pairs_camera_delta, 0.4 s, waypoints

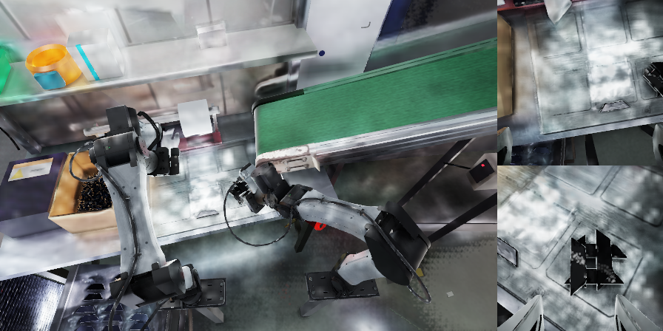R -1 86 898, -49 -2 87, 70 -60 38, 50. L -244 1 735, -2 11 99, 100 -8 3, 98. Camera 917, -2 -55 -83

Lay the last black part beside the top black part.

done
